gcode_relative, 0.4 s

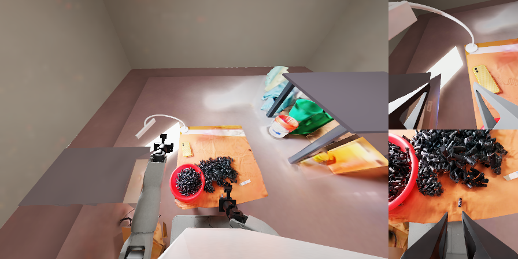R 266 -129 81, 50 5 -86, -1 -100 -6, 28. L 607 289 224, 81 9 -58, 1 -99 -15, 89. Base. Camera 160 60 938, 64 1 -77, 0 -100 0

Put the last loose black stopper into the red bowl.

T1 G91 G1 X6.9 Y-11.9 Z-14.4 A-0.4 B-0.6 C-3.3 S28.8
